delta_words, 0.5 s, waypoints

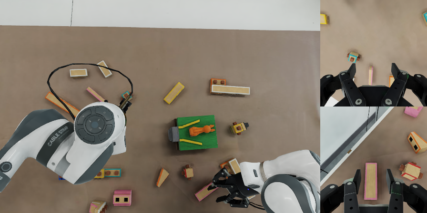R 210 762 -197, -59 69 -41, -57 0 82, 47. L -134 709 64, -8 99 11, -59 5 -80, 79. Camera 864, 2 99 15, 100 -2 0

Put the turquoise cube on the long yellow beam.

R right 4 up 9 near 7 cw 1 tipright 1 close 1 L right 8 down 54 away 69 tipaway 3 cw 12 tipleft 5 open 1
